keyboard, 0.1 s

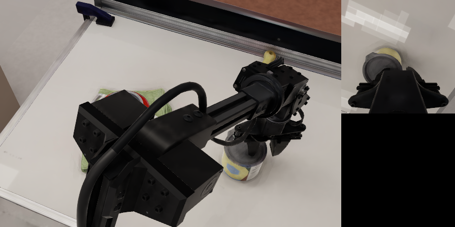R 143 544 306, 0 100 0, 100 0 2, 28. Camera 606, 0 83 56, 100 0 0

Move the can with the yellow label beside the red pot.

> a4 r9 s5 z28
